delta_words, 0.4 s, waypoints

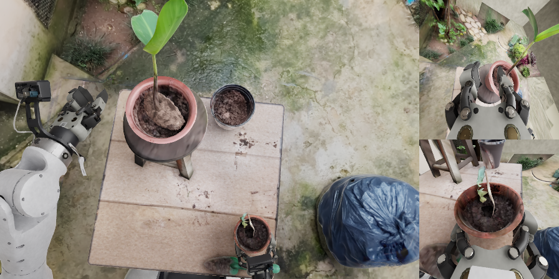R 176 1056 -70, -16 24 96, 99 0 17, 104. L -216 694 245, 33 38 86, 87 -48 -12, 34. Camera 1117, 4 98 21, 100 -4 0

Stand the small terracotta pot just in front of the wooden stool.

R left 131 up 2 away 71 ccw 17 close 41 L right 0 tipaway 0 open 1
